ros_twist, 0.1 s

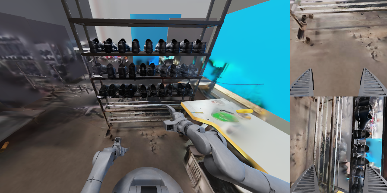R 499 -145 105, 87 16 -47, 46 8 88, 119. L 438 234 -281, 52 0 -86, -1 -100 -1, 119. Base. Camera 44 25 559, 84 0 -54, 0 -100 1

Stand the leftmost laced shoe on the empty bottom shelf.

right_twist: {linear: {x: 0.000, y: 0.003, z: 0.001}, angular: {x: 0.00, y: 0.00, z: 0.00}}
right_gripper: {position: 0.119}
left_twist: {linear: {x: 0.000, y: 0.000, z: 0.000}, angular: {x: 0.00, y: 0.00, z: 0.00}}
left_gripper: {position: 0.119}
cmd_vel: {linear: {x: 0.043, y: 0.026}, angular: {z: 0.00}}
